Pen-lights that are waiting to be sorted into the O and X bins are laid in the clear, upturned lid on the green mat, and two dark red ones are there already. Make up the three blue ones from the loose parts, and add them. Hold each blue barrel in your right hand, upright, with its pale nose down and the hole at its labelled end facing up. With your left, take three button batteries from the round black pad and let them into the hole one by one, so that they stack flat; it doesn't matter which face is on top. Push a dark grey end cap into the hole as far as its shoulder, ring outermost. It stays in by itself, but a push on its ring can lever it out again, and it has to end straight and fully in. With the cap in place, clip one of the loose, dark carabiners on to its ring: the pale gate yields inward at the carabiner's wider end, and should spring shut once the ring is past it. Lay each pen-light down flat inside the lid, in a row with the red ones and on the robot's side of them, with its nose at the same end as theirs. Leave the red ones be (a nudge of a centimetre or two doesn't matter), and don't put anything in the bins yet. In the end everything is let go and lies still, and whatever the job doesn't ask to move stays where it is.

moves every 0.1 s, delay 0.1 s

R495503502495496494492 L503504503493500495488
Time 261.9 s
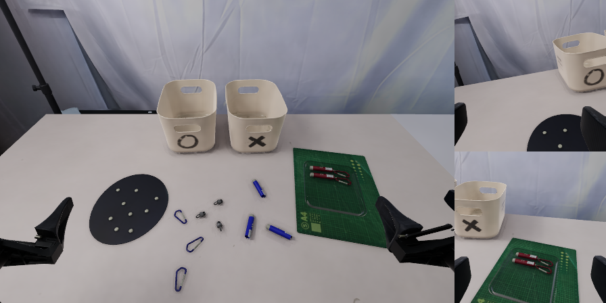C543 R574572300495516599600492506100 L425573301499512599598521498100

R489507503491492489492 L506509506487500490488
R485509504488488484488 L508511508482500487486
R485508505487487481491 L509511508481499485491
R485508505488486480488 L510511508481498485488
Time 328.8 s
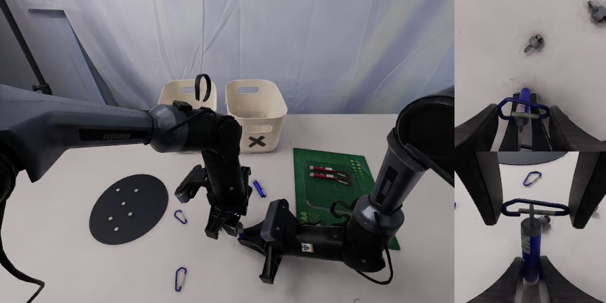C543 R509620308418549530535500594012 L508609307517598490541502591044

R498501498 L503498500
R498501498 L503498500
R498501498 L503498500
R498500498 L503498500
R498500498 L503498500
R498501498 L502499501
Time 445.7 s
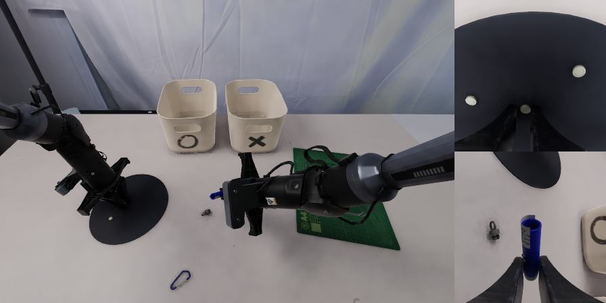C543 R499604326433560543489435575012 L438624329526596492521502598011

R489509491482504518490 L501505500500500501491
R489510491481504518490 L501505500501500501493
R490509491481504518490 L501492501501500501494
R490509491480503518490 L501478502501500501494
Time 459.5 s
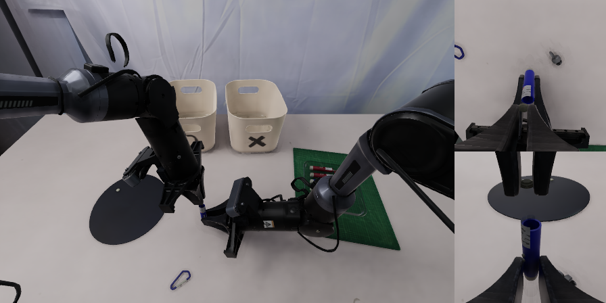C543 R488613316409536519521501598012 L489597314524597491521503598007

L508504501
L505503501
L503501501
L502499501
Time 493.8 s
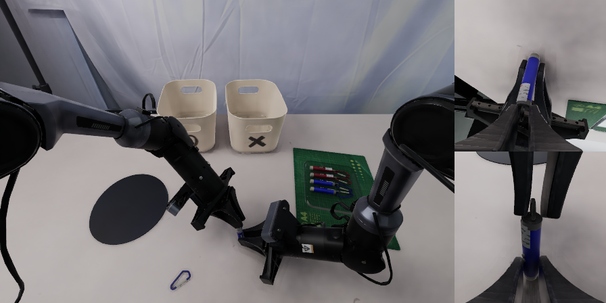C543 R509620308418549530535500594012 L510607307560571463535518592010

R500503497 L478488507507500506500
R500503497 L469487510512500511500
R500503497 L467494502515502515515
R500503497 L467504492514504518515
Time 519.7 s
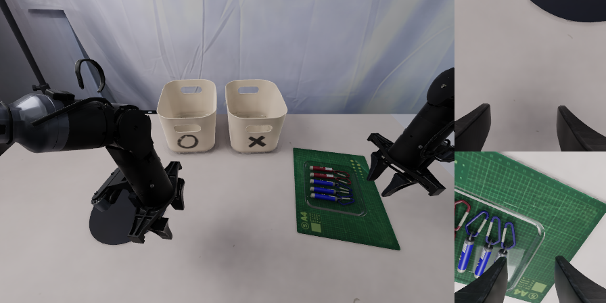C543 R587600327488599497524500403038 L477603305516599495521502598057

R514491496501495497500
R514491496501495497500
R512491496501496497500
R510493497501497498500
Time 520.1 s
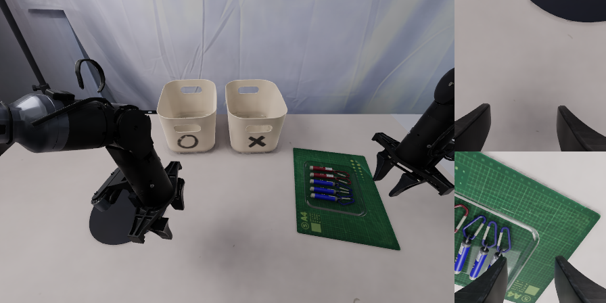C543 R590599326489599497528500404038 L477603305516599495521502598057

R508494498501498498500
R507494498
R506494498
R506494499
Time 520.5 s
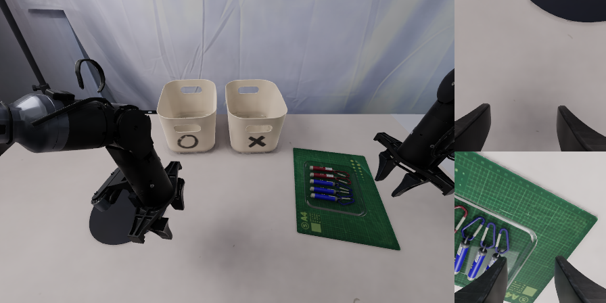C543 R591599326490599497530500404038 L477603305516599495521502598057

R505496499
R503498499
hold
hold
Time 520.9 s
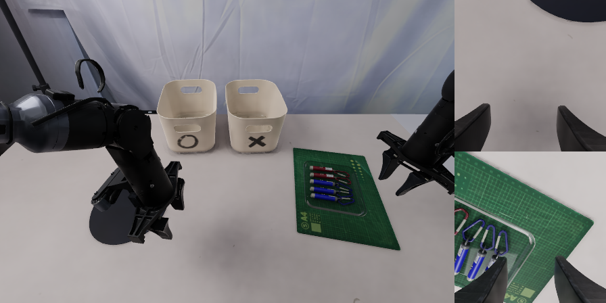C543 R592598325491600497530500405038 L477603305516599495521502598057

hold
hold
hold
hold
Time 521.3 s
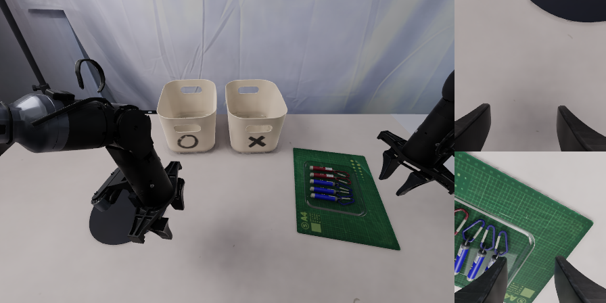C543 R592598325491600498531500405038 L477603305516599495521502598057

hold
hold
hold
hold
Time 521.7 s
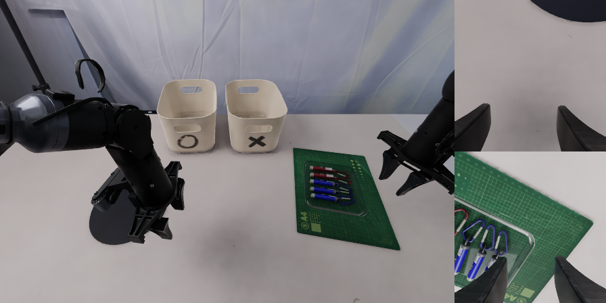C543 R592598325491600498531500405038 L477603305516599495521502598057

hold
hold
hold
hold
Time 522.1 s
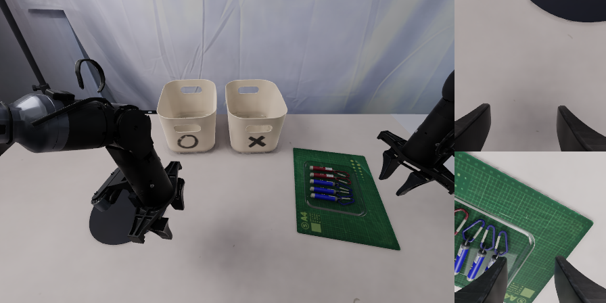C543 R592598325491600498531500405038 L477603305516599495521502598057

done
